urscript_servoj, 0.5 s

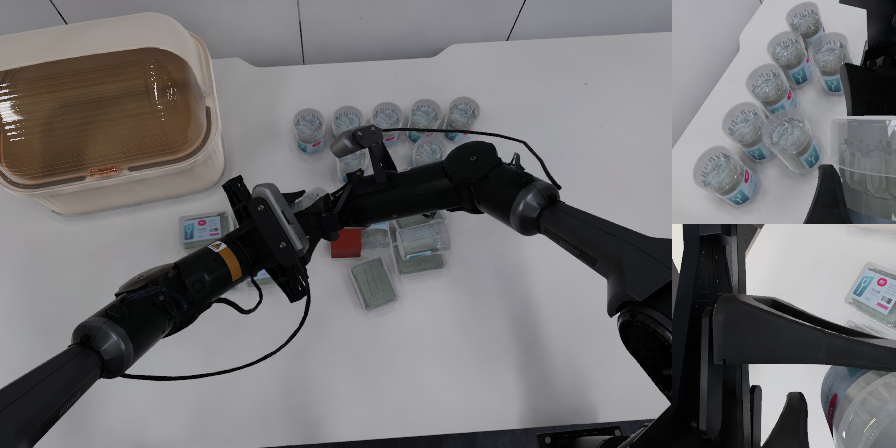R joints 27 112 -71 78 48 -58, 336 44 199, 5 88 -48, 53 -43 -73, 71. L joints -28 92 -40 52 -25 -13, 334 45 203, 55 -68 -49, -83 -43 -35, 49. Camera 85 28 845, 34 -3 -94, -9 -100 0
servoj([0.4655, 1.9461, -1.2399, 1.3564, 0.8396, -1.0190]) # right
rq_move(72) # right
servoj([-0.4949, 1.6070, -0.7057, 0.9028, -0.4441, -0.2226]) # left
rq_move(129) # left

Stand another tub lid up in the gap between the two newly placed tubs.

servoj([0.4655, 1.9461, -1.2401, 1.3666, 0.8396, -1.0254]) # right
rq_move(121) # right
rq_move(143) # left
